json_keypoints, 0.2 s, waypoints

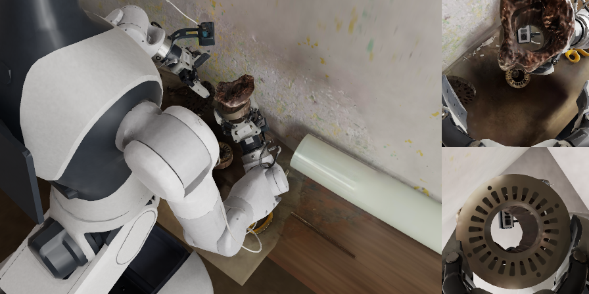R 403 -40 264, 29 76 58, -65 61 -46, 97. L 371 17 325, 52 -54 -66, -72 -69 0, 126. Camera -308 -610 1114, 50 43 -75, 66 -75 0
{"right": {"points": [368.0, -130.3, 193.4, 441.2, -75.0, 290.5, 365.0, -4.0, 236.7]}, "left": {"points": [308.5, 82.2, 404.4, 318.0, -33.2, 324.8, 423.4, 68.1, 324.8]}}

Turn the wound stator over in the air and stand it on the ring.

{"right": {"points": [359.9, -127.6, 191.3, 423.7, -64.5, 279.6, 371.3, -17.0, 250.4]}, "left": {"points": [306.9, 75.9, 409.1, 313.5, -39.5, 329.2, 421.6, 59.0, 329.7]}}
